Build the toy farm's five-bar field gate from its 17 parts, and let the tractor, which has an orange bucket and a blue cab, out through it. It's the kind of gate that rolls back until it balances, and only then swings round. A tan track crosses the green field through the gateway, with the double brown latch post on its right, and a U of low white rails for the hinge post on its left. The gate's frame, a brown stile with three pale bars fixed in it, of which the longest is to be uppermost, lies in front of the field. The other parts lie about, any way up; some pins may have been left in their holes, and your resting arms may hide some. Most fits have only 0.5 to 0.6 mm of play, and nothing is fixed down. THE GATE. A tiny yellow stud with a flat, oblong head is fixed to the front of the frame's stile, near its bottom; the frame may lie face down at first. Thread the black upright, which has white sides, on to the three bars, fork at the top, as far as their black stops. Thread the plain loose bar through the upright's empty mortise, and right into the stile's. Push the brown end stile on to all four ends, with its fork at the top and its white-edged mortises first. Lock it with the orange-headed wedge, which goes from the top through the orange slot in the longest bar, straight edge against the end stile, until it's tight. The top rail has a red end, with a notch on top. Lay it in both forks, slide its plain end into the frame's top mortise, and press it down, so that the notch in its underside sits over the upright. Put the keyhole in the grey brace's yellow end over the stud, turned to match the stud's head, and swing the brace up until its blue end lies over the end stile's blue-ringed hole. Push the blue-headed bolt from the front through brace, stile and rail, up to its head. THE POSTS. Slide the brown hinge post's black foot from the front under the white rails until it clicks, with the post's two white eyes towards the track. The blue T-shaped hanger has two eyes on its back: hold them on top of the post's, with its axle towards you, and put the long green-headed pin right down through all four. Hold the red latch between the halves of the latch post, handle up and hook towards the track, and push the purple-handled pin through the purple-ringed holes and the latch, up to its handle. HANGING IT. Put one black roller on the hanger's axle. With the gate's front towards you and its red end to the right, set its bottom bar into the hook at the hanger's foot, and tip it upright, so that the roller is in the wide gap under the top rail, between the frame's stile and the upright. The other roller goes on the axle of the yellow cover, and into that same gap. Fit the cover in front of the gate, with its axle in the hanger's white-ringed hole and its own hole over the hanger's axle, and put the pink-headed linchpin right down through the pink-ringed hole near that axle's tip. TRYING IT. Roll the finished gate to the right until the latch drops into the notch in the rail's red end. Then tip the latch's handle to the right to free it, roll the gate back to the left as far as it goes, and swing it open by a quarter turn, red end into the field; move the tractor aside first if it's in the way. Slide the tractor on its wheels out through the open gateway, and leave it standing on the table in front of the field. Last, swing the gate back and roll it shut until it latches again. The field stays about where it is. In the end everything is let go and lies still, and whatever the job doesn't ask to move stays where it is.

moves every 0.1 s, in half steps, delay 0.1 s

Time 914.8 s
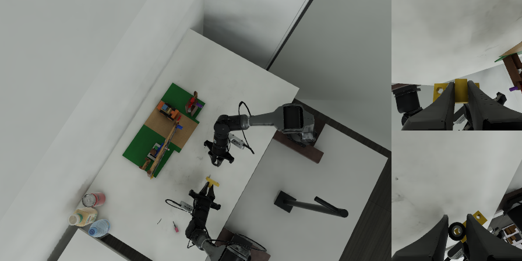C581 R520845265495579438575462445019 L514850245526553581416472546014

R496512461484506489500
R499510466486506488500
R502510471486506488500
R504508472486506488500
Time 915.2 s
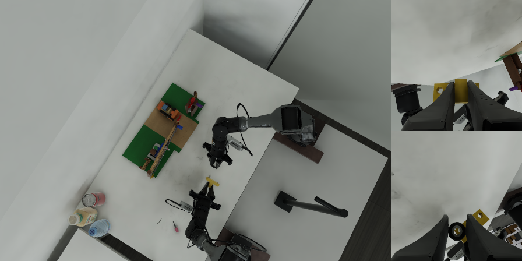C581 R519845263495578438575462445019 L514850245526553581416472546014

R505508474486506488500
R505508474486506488500
R505506476487506489500
R506502483489504493500
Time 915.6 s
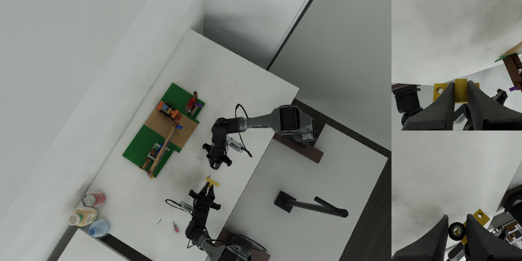C581 R518846262496577436573459445019 L514850245526553581416472546014

R506498490492502495500
R509500495
R508502498
R506502499
